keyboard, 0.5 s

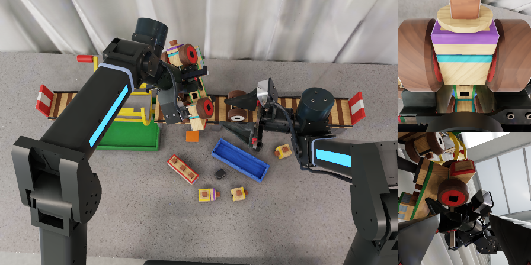R 57 617 264, -98 8 19, -21 -30 -93, 66. L -18 646 343, 56 81 15, 83 -56 -8, 31. Camera 845, -1 94 33, 100 1 0

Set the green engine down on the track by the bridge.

R> d15 r11 s4 q3 l4 L> d31 f6 w21 i14 e5 l13 x31
